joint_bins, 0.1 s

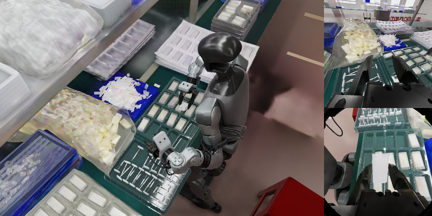R joints -55 -48 45 -43 52 60 28, 147 22 101, -13 71 -69, 99 6 -12, 36. L joints 12 18 79 -41 -23 51 -83, 153 285 177, 91 -33 -26, -33 -94 5, 43. Camera -164 703 1070, 32 -51 -80, -84 -54 0

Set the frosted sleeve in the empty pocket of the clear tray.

130 133 129 126 130 131 121 0 128 128 128 128 128 128 128 137
